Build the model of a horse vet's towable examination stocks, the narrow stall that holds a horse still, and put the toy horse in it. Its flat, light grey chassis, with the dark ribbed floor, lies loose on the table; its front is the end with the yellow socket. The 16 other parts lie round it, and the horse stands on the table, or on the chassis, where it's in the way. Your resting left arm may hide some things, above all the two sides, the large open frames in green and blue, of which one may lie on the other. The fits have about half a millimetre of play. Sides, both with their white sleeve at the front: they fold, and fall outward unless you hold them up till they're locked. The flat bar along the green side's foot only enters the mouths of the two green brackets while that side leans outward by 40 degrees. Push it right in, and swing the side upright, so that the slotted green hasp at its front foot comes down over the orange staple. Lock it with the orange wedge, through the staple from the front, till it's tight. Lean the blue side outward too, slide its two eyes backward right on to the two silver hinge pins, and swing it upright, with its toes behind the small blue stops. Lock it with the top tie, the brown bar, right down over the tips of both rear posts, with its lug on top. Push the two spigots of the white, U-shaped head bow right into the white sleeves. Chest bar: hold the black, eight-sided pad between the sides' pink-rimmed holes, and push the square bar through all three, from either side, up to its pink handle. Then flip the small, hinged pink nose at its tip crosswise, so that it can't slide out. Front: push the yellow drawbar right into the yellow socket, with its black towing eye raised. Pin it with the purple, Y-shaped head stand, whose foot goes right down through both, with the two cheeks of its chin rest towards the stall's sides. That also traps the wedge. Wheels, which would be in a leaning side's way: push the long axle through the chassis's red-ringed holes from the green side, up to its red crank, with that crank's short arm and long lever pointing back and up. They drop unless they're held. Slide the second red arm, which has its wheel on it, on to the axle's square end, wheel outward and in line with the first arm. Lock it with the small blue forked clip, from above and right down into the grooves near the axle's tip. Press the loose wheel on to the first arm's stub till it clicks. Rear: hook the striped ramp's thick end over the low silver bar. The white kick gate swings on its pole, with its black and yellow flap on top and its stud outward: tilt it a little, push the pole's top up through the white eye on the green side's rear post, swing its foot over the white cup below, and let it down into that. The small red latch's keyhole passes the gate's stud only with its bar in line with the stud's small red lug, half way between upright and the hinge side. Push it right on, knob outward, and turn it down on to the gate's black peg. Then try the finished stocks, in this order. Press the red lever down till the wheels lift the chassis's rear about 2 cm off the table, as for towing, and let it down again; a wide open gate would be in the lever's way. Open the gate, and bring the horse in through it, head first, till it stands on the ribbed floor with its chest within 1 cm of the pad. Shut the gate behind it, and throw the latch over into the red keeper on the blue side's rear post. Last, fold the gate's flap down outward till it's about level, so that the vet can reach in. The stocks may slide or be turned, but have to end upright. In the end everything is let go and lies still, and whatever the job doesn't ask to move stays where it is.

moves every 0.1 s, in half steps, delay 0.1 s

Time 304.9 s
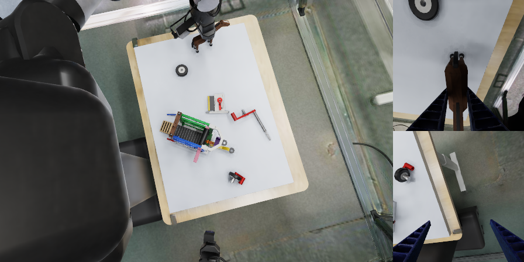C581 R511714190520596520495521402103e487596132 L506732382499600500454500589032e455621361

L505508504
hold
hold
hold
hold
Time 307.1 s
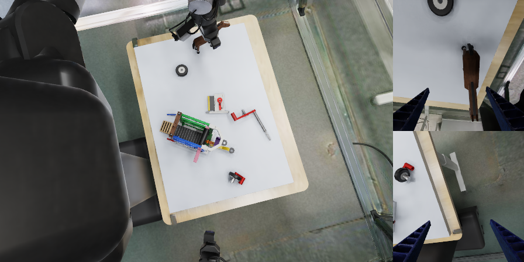C581 R511714190520596520495521402103e487596132 L510722373509600503459501591097e449613366

L518504367504528480500
L517510369502528479500
L516520370502526479500
L513542378501524481500
L513558384501522481500
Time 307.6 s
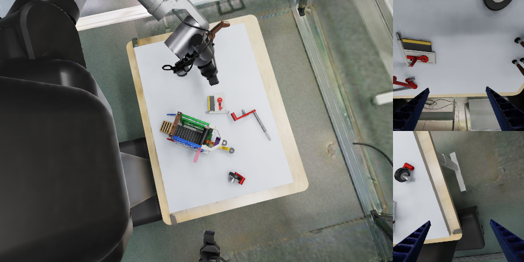C581 R511714190520596520495521402103e487596132 L517725341530595503482502598097e446619364

L509564404502518486500e474604448
L506564422503514488500e468600441
L504546454502506490500
L500532468500504494500
L501516487
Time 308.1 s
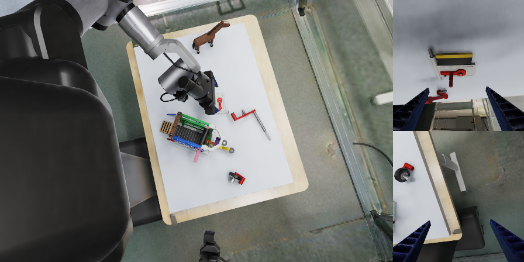C581 R511714190520596520495521402103e487596132 L520738320542591500497502600097e443639354

L498508495e487514488
L497502503e490510494
L497502503
hold
hold
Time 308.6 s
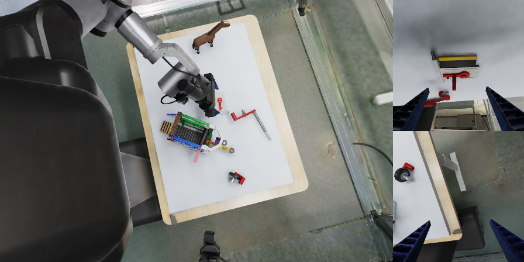C581 R511714190520596520495521402103e487596132 L520740319543590500497502600097e441642351

hold
L499506502
L500512500
L501514498
L503514499e483524478
L503514499501500503500e478530474
L498516499
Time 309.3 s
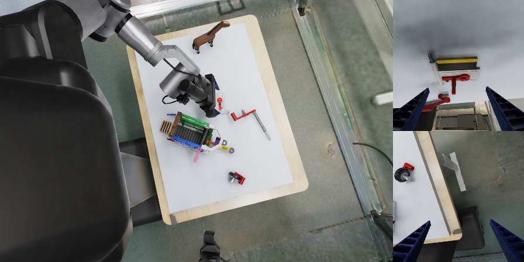C581 R511714190520596520495521402103e487596132 L521742319542591500498501600097e440645349

L501514503
L500514500
L501514498e488516482
L503514497e487518479
L499514502
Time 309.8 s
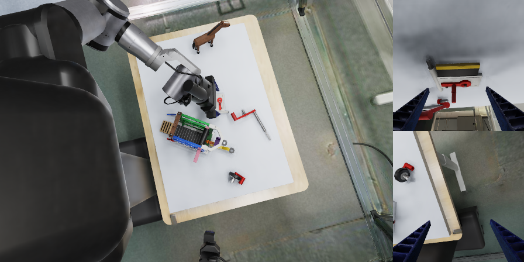C581 R511714190520596520495521402103e487596132 L521746319542591500497501600097e439648345

L499510502
L500510500
L501510498
L501506498
hold
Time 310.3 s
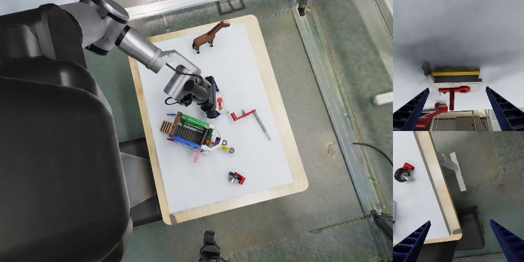C581 R511714190520596520495521402103e487596132 L521748319541591500496502600097e438650343

hold
hold
L499500497500502500460
L501500498500502500460
L500500500500500500460
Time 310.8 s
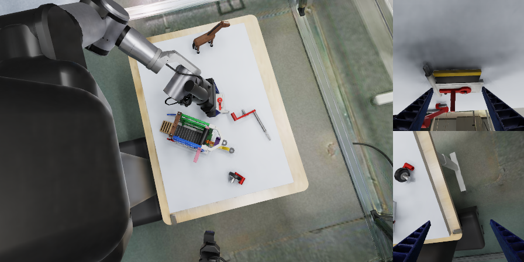C581 R511714190520596520495521402103e487596132 L521748319541591500497502600083e438650343

L500500500500500500460
L500500500500500500460
L500500500500500500460
R497500507502498501500 L498478499
R493500517504496502500 L498456499
